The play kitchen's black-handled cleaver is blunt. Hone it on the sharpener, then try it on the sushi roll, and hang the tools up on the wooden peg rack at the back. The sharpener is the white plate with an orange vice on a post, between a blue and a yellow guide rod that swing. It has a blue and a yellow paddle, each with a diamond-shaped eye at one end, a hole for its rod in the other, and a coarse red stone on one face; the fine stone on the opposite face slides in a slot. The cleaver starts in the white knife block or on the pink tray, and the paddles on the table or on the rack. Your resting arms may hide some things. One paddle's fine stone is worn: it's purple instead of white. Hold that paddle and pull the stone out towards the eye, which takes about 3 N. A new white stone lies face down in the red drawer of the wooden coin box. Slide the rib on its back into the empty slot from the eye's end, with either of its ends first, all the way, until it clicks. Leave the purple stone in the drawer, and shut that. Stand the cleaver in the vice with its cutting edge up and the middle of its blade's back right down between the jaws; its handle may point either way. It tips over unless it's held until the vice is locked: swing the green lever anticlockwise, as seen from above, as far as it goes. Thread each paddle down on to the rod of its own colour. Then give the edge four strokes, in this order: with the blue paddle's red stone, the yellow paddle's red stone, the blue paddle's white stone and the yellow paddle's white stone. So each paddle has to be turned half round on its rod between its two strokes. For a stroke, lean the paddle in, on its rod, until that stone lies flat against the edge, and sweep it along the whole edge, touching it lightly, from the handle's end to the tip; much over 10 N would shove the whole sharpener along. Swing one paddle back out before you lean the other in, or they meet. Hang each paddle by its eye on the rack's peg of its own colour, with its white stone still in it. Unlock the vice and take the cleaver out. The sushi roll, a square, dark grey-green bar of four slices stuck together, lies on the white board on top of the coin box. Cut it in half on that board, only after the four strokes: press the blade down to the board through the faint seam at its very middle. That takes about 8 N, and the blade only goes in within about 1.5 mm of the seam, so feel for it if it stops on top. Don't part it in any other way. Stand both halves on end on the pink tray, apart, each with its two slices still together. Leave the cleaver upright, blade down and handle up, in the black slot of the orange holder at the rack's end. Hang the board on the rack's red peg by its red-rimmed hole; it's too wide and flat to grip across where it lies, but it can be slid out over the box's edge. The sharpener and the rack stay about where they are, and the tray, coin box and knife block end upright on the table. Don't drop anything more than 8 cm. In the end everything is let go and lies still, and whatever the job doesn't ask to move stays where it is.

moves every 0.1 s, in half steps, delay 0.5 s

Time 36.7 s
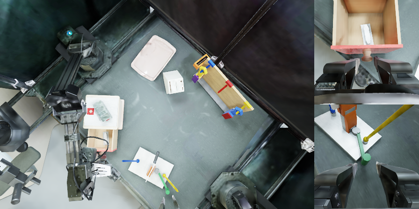C582 R512705178495569572404516478034 L438703222504588547400501508026

L501438499490540518500
L503440503490540518500
L500440503491540517500
L503440503490538515500
L503442506491540517500
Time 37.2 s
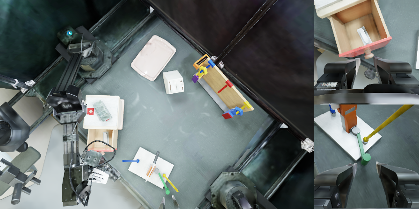C582 R512705178495569572404516478034 L437695221504589545408486537025

L504440504490540515500
L504440507490540515500
L507440507490540515500
L507442510491540514500
L507444510490540512500
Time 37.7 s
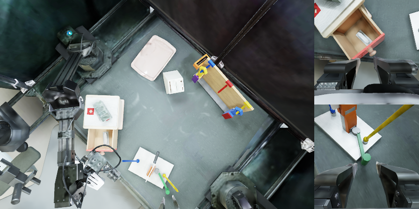C582 R512705178495569572404516478034 L436686221505592539428476565025

L507442510490540512500
L508444512491540511500
L508448512491540511500
L510446513491540511500
L511444514491540511500
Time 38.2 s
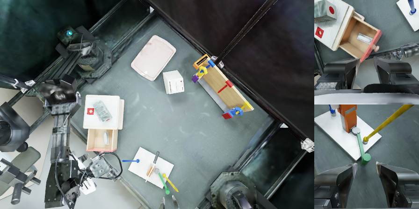C582 R512705178495569572404516478034 L435677222505594534457471586025

L511444514490540510500
L511446514490540510500
L511448514491540508500
L509454516491540508500
L511456514491540508500
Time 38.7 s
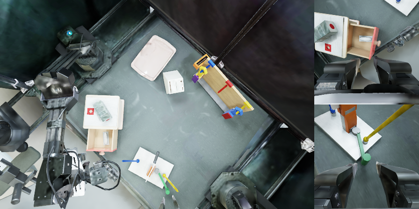C582 R512705178495569572404516478034 L435668224506596528492472596025

L511462514490542507500
L511472512493542507500
L512480510494542506500
L512488510494540506500
L514496509493542504500
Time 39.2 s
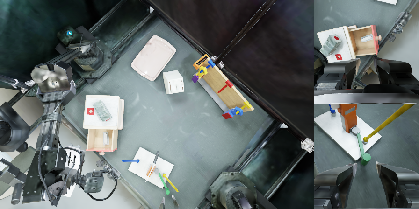C582 R512705178495569572404516478034 L434658227506598521530478593025

L514502506491542503500
L513516505493542504500
L515526505494542503500
L514542506493542501500
L514552509493542501500
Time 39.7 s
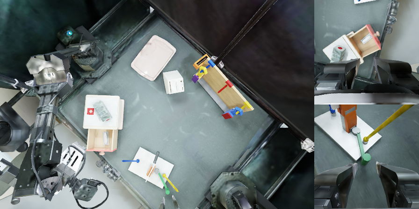C582 R512705178495569572404516478034 L435655229507599516561483577025

L511564512493540501500
L511572517493540501500
L510554513494528500500
L507554519494526500500
L506562527496528501500
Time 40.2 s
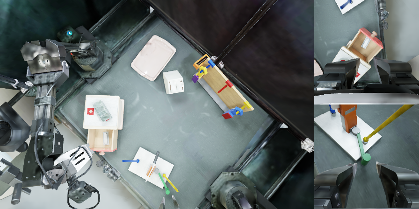C582 R512705178495569572404516478034 L435663230509599509585488552025

L505560526496526501500
L505562528496524501500
L506568530494524500500
L506566530494520500500
L507562521497514500500
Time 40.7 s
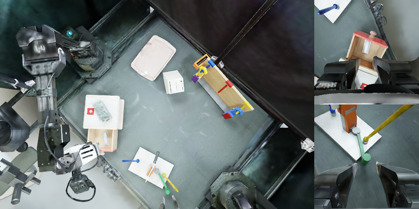C582 R512705178495569572404516478034 L435675233509599505595490530025

L508558517497510500500
L511554509
L511550506
L511546506
L510538507
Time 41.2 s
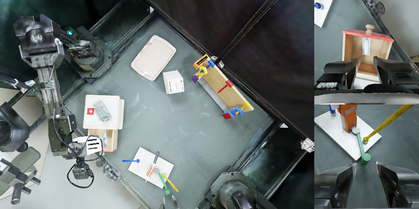C582 R512705178495569572404516478034 L435689239509600501599491512025

L511534506
L510532504
L510534507
L508532506
L508530506
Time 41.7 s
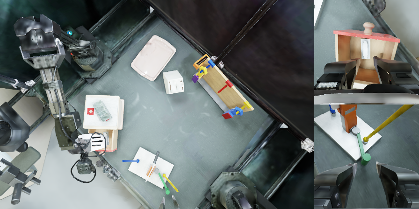C582 R512705178495569572404516478034 L435698240509600498599491508025

L508532506
L511528506
L510522507
L507516507
L507514507
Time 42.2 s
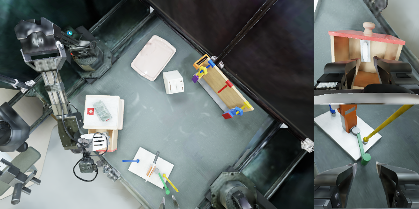C582 R512705178495569572404516478034 L436702240509600498599491508025

L507514507
L507512504
L506506503
L501504501
hold
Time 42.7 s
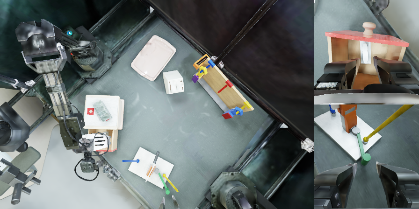C582 R512705178495569572404516478034 L436704240509600498599491508025

hold
hold
hold
L500512500
L503524500
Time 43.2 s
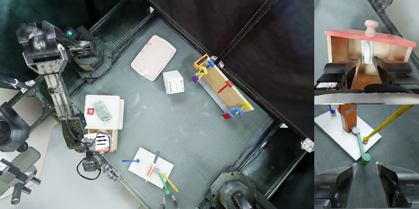C582 R512705178495569572404516478034 L437706241509600499599491509025

L503520500
L503518500500498500500
L503516500
L503518500
L503512500
L503510500
L503512500
L503516500
